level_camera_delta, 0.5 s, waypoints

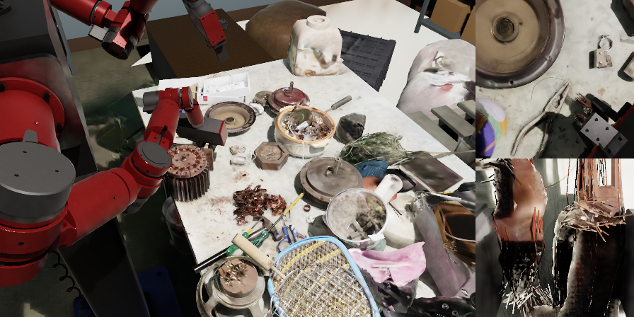R -99 801 920, 11 91 39, 96 0 -29, 35. L -59 511 999, 31 94 14, 40 0 -92, 78. Camera 849, 0 68 73, 100 0 0

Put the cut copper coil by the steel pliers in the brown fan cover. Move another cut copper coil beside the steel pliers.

R499503500500499500512 L500500500500500500500
